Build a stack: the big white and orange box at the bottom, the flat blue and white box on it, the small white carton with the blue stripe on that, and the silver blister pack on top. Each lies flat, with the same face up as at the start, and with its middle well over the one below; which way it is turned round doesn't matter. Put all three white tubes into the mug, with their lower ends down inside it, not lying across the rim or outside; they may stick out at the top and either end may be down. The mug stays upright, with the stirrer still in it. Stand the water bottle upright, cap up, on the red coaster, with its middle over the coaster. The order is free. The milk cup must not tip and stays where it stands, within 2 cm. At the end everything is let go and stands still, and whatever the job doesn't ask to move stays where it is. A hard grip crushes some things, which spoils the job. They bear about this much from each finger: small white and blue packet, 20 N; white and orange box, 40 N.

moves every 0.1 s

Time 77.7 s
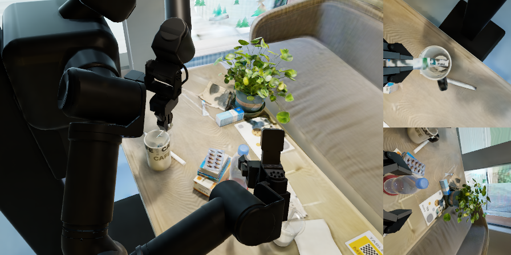C544 R543662388505549587600500494061e463639306 L479677433498600501547500588011e477583504

L492523504499500497490
L484531506498500497500
L483534506497500497500e491535515
L481534506497500498500e490537515
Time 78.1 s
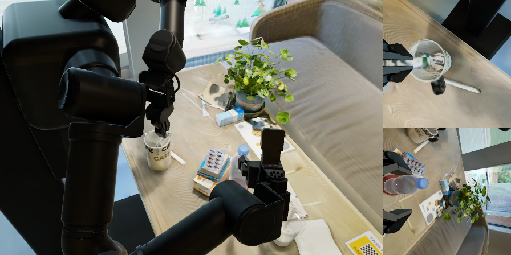C544 R543662388505549587600500494061e463639306 L475689435505600498548499588010e475592508

L482533505498499498491
L485527504498500498491
L487521504
L490516503499500499491
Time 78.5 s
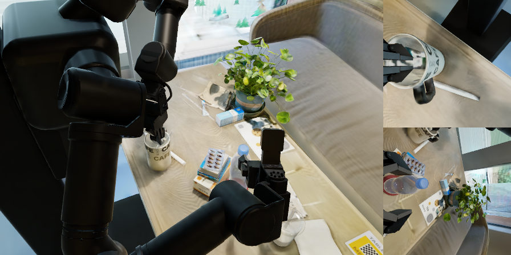C544 R543662388505549587600500494061e463639306 L471699437509600496547500588010e472601511

L492514502e492516506
L493508502499500500514e494512505
L496502500499500500511
L499499500500500500509
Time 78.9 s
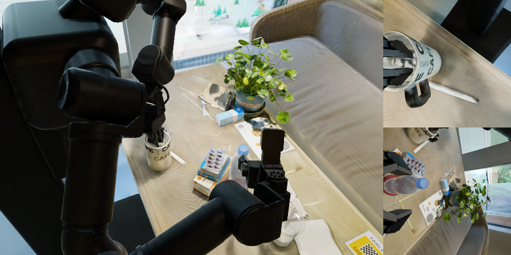C544 R543662388505549587600500494061e463639306 L469701438509599495547500588019e470604513

hold
hold
hold
hold
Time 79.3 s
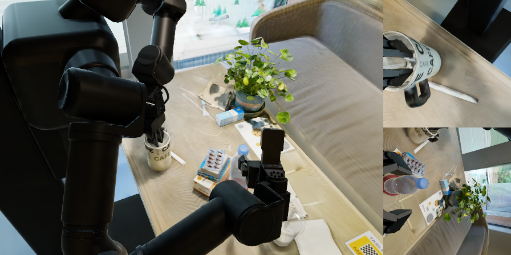C544 R543662388505549587600500494061e463639306 L469701438509599495547500588020e470603513

L499484500
L498468500
L502463502498499500500
L505467505496497501500
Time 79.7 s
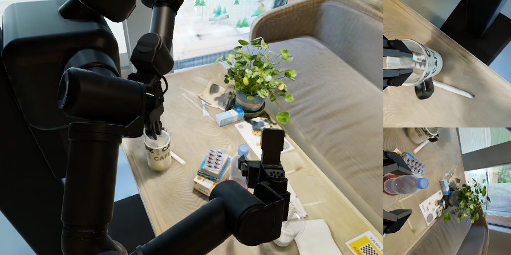C544 R543662388505549587600500494061e463639306 L469690438508600494546502589020e468597517

L515475517490490505513
L523481526486484509513
L531487537486476511509
L531490539485473512500
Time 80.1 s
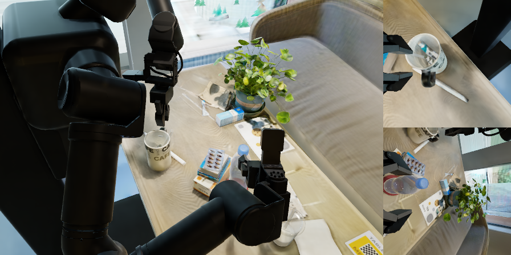C544 R543662388505549587600500494061e463639306 L476683448497597474521526594032e454591529

L529494542487470512500
L527497542489470512500
L523502541490470513500
L521504542490469513500
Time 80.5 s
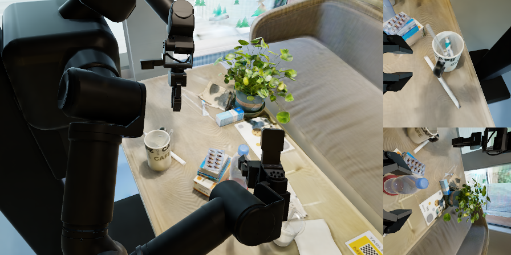C544 R543662388505549587600500494061e463639306 L486681464495590456476541588033e441591536

L518507541491469513500e483503507
L516510540492469514500e487503505
L515512540492470514500
L514514540492470514500
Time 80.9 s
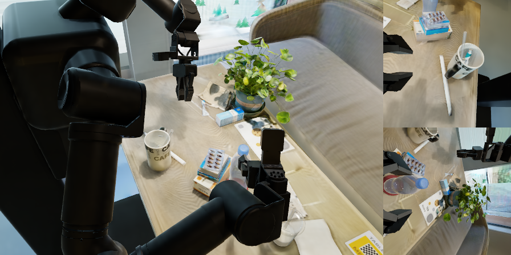C544 R543662388505549587600500494061e463639306 L494684479500582443434543562033e436593538

L512517538492470514500
L511518537491470514500
L510520538490469513500
L510522538490469513500
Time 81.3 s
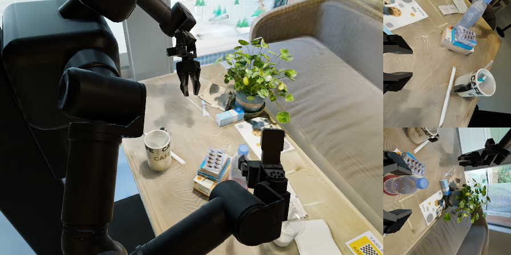C544 R543662388505549587600500494061e463639306 L500690493512574434408534520033e433599538

L510525537490470513500
L511526537490470512500
L511528537490470511500
L512529537490470511500
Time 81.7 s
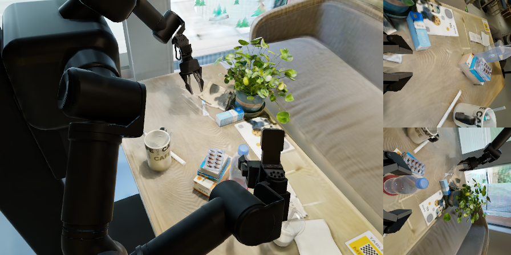C544 R543662388505549587600500494061e463639306 L505698506529567432404520480033e431606537

L513529534491473510500
L513528531492475509500
L510523524494481508500
L506518518496487506500
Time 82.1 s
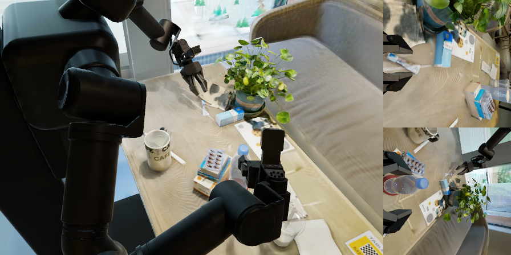C544 R543662388505549587600500494061e463639306 L511708519544564437417502444033e432615534

L504509509498493503500
L500505503
L500501501
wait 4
L503512496
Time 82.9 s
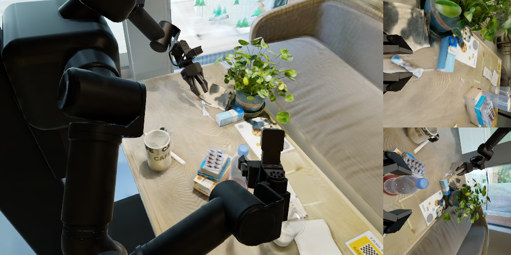C544 R543662388505549587600500494061e463639306 L512710521546564439420500441033e434617533

L506524491500499500500
L505528488
L504525491
L503518494
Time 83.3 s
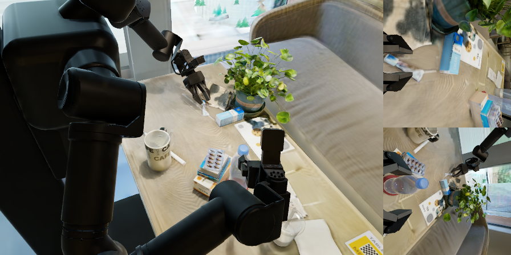C544 R543662388505549587600500494061e463639306 L514720517546564439420500440033e438625528

L502514495
L502507498500500500474
L501503499500500500474
L500500500500500500482
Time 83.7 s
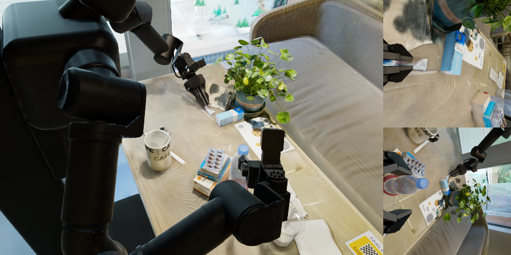C544 R543662388505549587600500494061e463639306 L515722516546564439420500440009e439628526

hold
hold
hold
L499495500
L499489500
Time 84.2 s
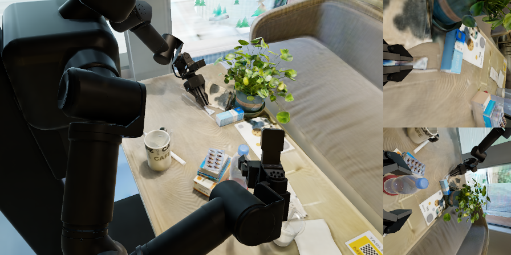C544 R543662388505549587600500494061e463639306 L515721516545564438420500440008e439627527

L501484501
L502482501
L502483501
L502484501
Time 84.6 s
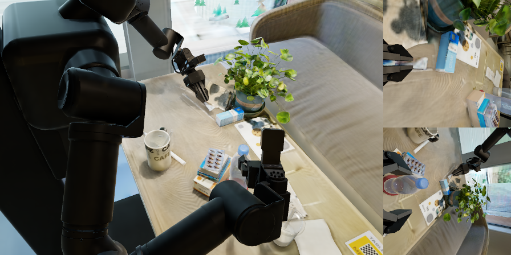C544 R543662388505549587600500494061e463639306 L515715516545564438420500440008e437621531

L502490501
L502495501
hold
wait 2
L495493489500492503500
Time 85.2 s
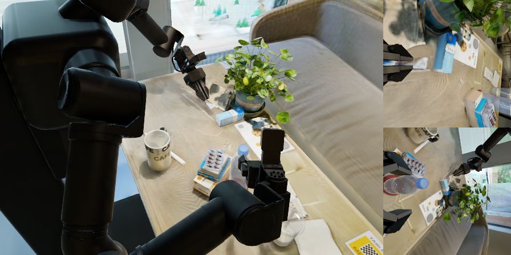C544 R543662388505549587600500494061e463639306 L515714515547565440422499438008e435617533

L490488477499485507500
L482475459496479511500
L479468449496474514500
L474460442495474515500
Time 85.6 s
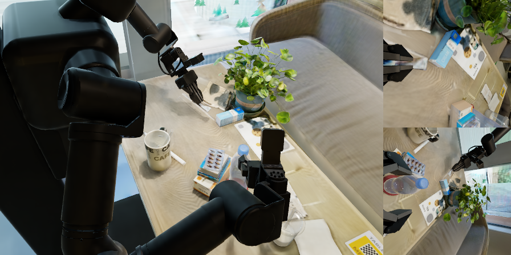C544 R543662388505549587600500494061e463639306 L507706501552573456449486415008e422604539

L474457441495475514500
L473455444496476514500
L472454446497477515500
L471455447499479516500
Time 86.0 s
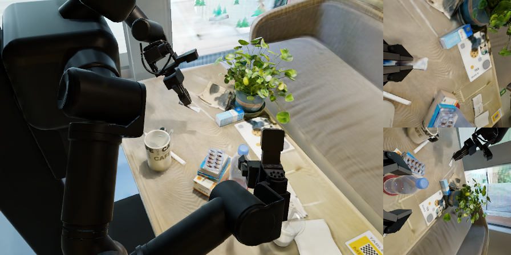C544 R543662388505549587600500494061e463639306 L494690481547584474490476404008e415598541

L469456448500480516500
L468461446501482519500
L465466445501483522500
L464475442502484524500
